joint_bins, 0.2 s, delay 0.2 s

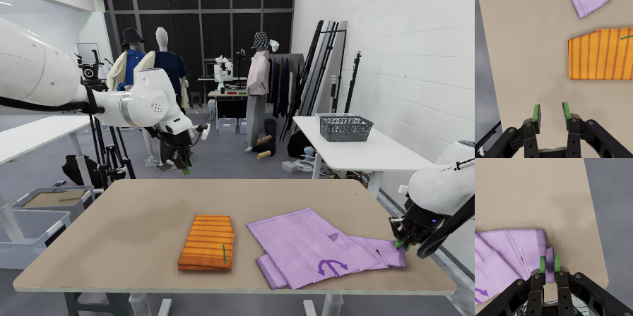R joints 14 -26 -36 -163 -12 148 6, 378 -512 44, 17 10 -98, -25 -96 -14, 12. L joints -22 5 1 -111 -6 130 72, 587 160 198, 18 -18 -97, -98 -1 -18, 36. Camera -158 -32 563, 92 2 -40, 1 -100 -1

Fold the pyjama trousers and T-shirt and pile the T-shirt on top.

128 128 128 128 128 128 128 1 128 128 128 128 128 128 128 112
